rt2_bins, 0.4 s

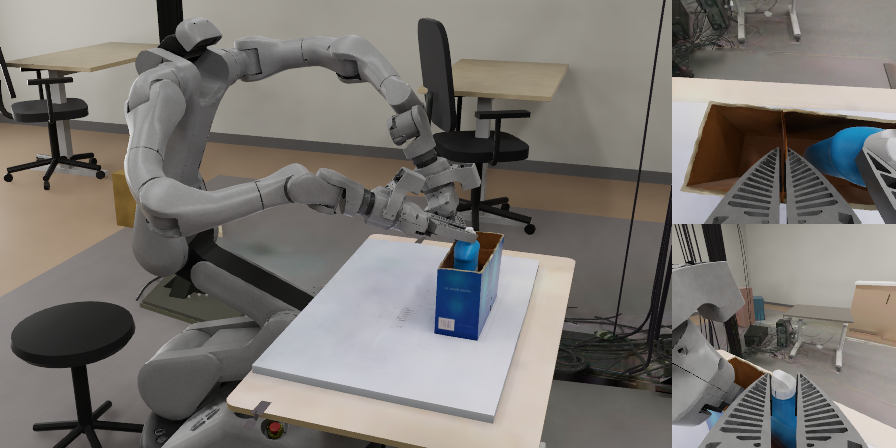R 699 -78 221, 80 49 -36, 52 -85 0, 33. L 695 1 142, 45 4 -89, 6 -100 -1, 4. Camera 972 -1665 822, -32 88 -34, 94 34 0

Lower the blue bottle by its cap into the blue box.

0 128 128 114 128 128 128 255 128 128 128 128 128 128 251
